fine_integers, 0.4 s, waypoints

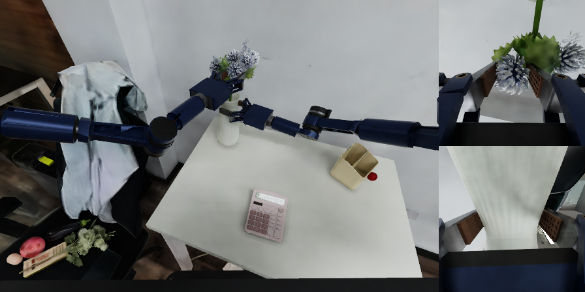R 705 -31 191, 53 85 0, -85 53 0, 69. L 644 -58 354, 83 -56 -2, 56 83 -2, 44. Base. Camera 23 -1 678, 69 -1 -73, -1 -100 0
70507,-3082,19094,-7932,14213,7855,6867,64443,-5773,35353,4517,15439,-4737,4378,0,0,0

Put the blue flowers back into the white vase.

70507,-3088,19073,-7935,14223,7856,5804,64514,-5724,32998,4519,15426,-4746,3280,0,-1,-1
